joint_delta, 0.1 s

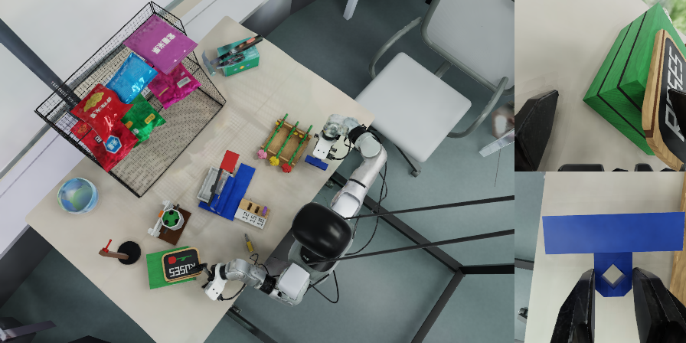R joints -11 -94 30 22 24 -39 74, 165 -313 56, -8 35 -93, 99 16 -2, 26. L joints 1 8 13 -25 -59 -5 58, 252 318 51, 59 66 -47, 73 -18 66, 82. Camera 93 189 1331, 17 -23 -96, -80 -60 0

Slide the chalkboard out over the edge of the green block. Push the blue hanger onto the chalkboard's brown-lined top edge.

R495500504499499500498474 L510495492493502503505499
